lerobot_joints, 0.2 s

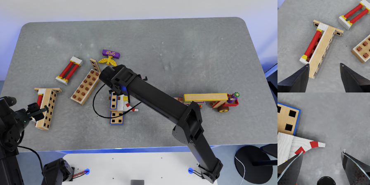R joints 53 130 122 -70 30 33, 371 23 116, 48 -16 -86, 19 -94 28, 54. L joints 25 47 62 -63 1 -1, 208 389 237, 59 26 -76, 40 -92 0, 44. Camera 5 -8 847, 41 0 -91, -1 -100 0
{"right_j1.pos": 52.5, "right_j2.pos": 129.6, "right_j3.pos": 122.2, "right_j4.pos": -70.0, "right_j5.pos": 30.2, "right_j6.pos": 33.4, "right_grip.pos": 61, "left_j1.pos": 25.2, "left_j2.pos": 47.3, "left_j3.pos": 61.6, "left_j4.pos": -62.8, "left_j5.pos": 0.6, "left_j6.pos": -0.7, "left_grip.pos": 50}

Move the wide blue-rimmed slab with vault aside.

{"right_j1.pos": 55.5, "right_j2.pos": 132.1, "right_j3.pos": 125.1, "right_j4.pos": -68.2, "right_j5.pos": 29.2, "right_j6.pos": 42.7, "right_grip.pos": 61, "left_j1.pos": 25.4, "left_j2.pos": 47.1, "left_j3.pos": 61.6, "left_j4.pos": -63.0, "left_j5.pos": 1.1, "left_j6.pos": -0.2, "left_grip.pos": 51}
